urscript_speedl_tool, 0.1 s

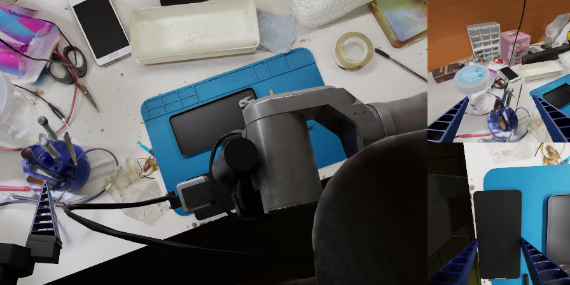R 35 845 87, -20 98 -6, -31 0 95, 68. L -257 642 66, 6 28 96, 100 1 -7, 103. Camera 863, 0 98 18, 100 0 0

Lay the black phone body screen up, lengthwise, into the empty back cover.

speedl(in_tool([0.012, 0.039, -0.113, -0.03, -0.01, 0.01]), a=5) # right
rq_move(131) # right
speedl(in_tool([0.000, 0.000, 0.000, 0.00, 0.00, 0.00]), a=5) # left
rq_move(0) # left
